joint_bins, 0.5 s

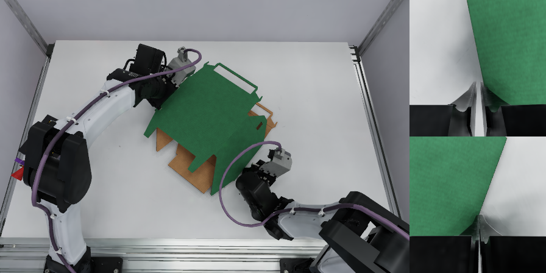R joints 47 93 20 31 39 58, 276 -132 19, 85 -1 -53, -26 -87 -41, 0. L joints -21 121 97 -32 7 30, 482 123 83, 47 -32 -83, -75 -64 -18, 0. Camera 1 -7 860, 42 0 -91, 1 -100 0

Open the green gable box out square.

127 128 128 129 127 127 0 121 124 127 126 123 123 0
